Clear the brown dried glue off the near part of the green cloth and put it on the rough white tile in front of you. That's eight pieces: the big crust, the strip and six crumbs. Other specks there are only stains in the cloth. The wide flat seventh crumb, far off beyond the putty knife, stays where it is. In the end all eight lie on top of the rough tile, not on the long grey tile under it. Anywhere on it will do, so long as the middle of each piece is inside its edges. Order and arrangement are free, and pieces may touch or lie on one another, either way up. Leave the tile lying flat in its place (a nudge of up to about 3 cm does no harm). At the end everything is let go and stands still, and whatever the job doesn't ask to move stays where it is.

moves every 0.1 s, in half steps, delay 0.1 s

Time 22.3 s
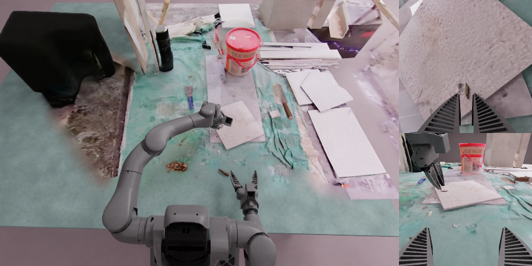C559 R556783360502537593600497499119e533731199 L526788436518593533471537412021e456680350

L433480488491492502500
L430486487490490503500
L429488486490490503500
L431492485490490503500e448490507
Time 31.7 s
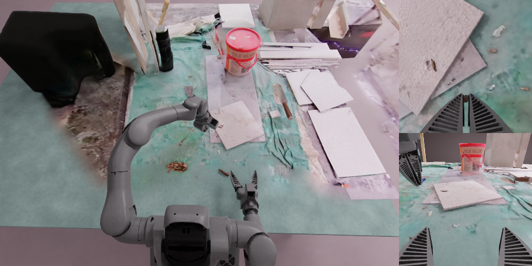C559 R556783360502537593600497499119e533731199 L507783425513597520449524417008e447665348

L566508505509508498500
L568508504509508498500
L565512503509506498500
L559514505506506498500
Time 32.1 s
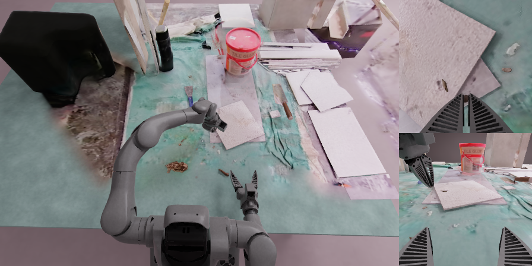C559 R556783360502537593600497499119e533731199 L521784426516596524446529421008e454668347

L541512504504504499500
L533512500504504499500
L531512502
L527512502503504500500e510524503
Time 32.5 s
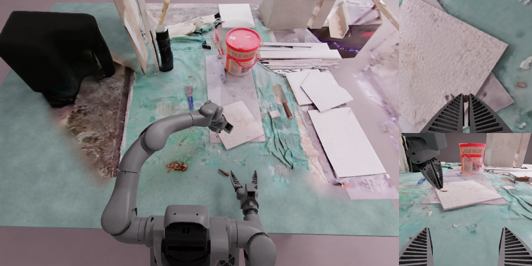C559 R556783360502537593600497499119e533731199 L529786426518595527444532424008e459672347

L521512502e504522505
L509518498500500500500
L507516500
L507508502
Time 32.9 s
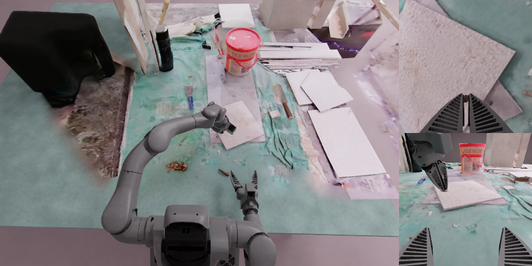C559 R556783360502537593600497499119e533731199 L533788426519594527443533425008e461676347

L505508504503502500500
L505510504
L504512502
L501510502503500500515
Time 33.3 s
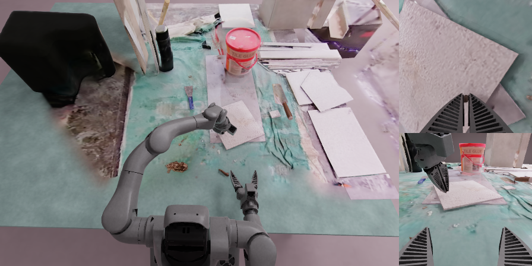C559 R556783360502537593600497499119e533731199 L535790426519594528443534425008e462677347

L500508503503500500515
L497506502501500502510
L495502504
L497502502
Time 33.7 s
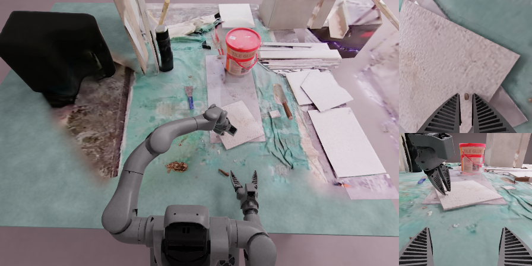C559 R556783360502537593600497499119e533731199 L535791426520594528443534425021e462677347

L497502502
L497502502
hold
hold
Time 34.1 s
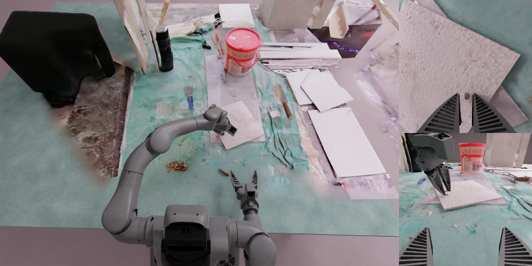C559 R556783360502537593600497499119e533731199 L535791427519594529443534426021e462677347

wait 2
L493488500498504501500
L489476498497506502500
L471466494496512505500
L454462492496516505500
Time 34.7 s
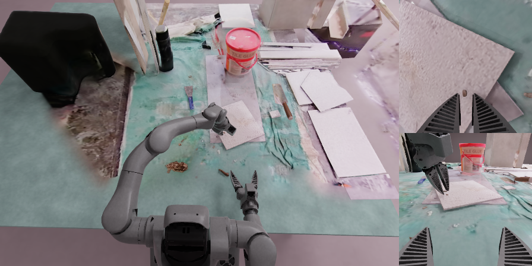C559 R556783360502537593600497499119e533731199 L533789426518595526440532427021e460676347

L442468489496518505500
L438474487495518506500
L436482485495518506505
L438486487496516505505e442482509
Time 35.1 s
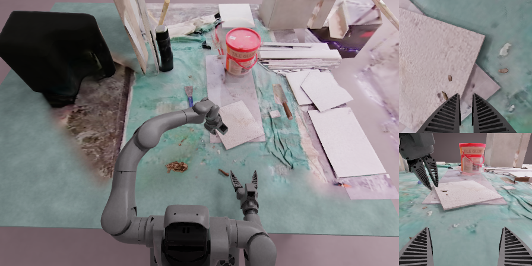C559 R556783360502537593600497499119e533731199 L521784423516596521430526433022e451670348

L438490484495516506506e443486508
L438494481494516505500
L438496481494518505505
L435494484495518506500
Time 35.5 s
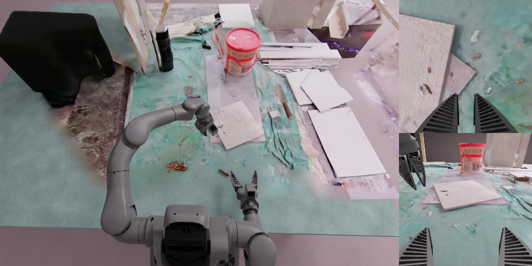C559 R556783360502537593600497499119e533731199 L508783420514598516422521441028e441667350

L437496483495518506505
L437498483495518506500
L437500483494518505505
L440500483494516505500
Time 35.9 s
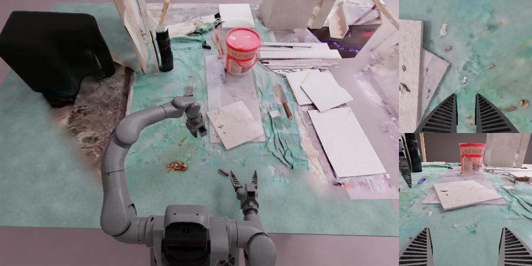C559 R556783360502537593600497499119e533731199 L495784417511599511414515450033e434665350

L437502483495516506500
L438504481495518506500
L440504483494518505500
L445504484494516505500e486492495
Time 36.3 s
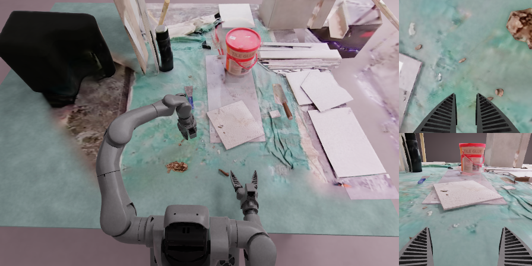C559 R556783360502537593600497499119e533731199 L482785414507600506409509460035e428665349

L463504490497510502500e498488494
L480498493498510501500
L483498490497512502500
L480500493497510502500
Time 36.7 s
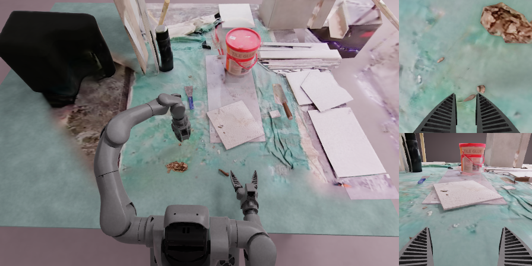C559 R556783360502537593600497499119e533731199 L473787411504600503405504468035e427664349

L480504493497508502500
L482504493497508502500
L485504494498506501500e512494499
L491502494e515490496
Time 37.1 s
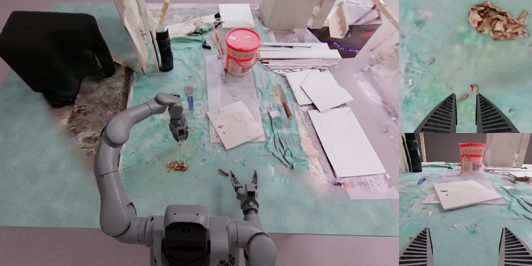C559 R556783360502537593600497499119e533731199 L469788411501600501404501473035e427664349

L505494496499504498500
L504496495497506500500
L498500494
L497502492
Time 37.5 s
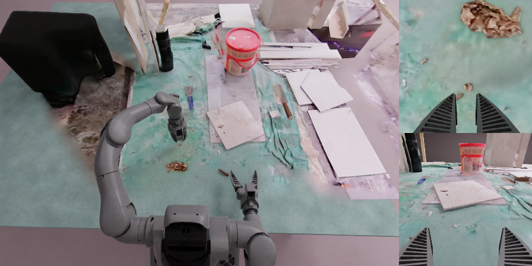C559 R556783360502537593600497499119e533731199 L467788411500600501403501475035e428664349

L495504494497504500500
L498502494
Le509494498
L503500498e508492497
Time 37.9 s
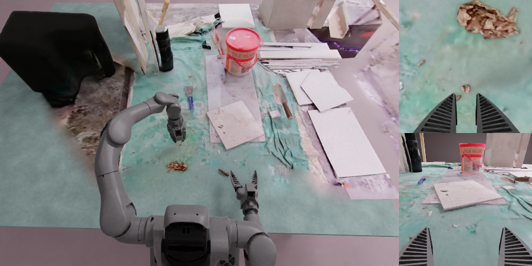C559 R556783360502537593600497499119e533731199 L466789410500600499403500476035e428664349

L512494499
L513494498
L510494497
L506496498
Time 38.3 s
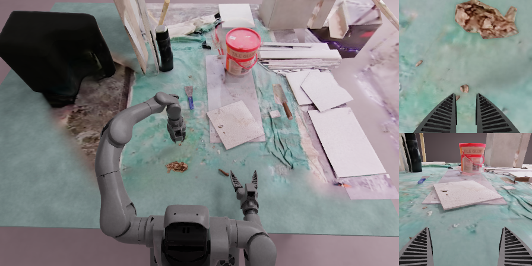C559 R556783360502537593600497499119e533731199 L466789410500600499403499477035e429664349

L504498499
hold
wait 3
L500504497500498500495
L502508496500496500495
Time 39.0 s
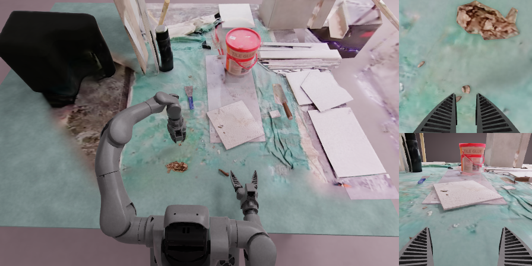C559 R556783360502537593600497499119e533731199 L467788409500600499403500477034e429664349

L499512496500494500495
L499512496501492502495
L499512496501492502495
L500510497500494500500
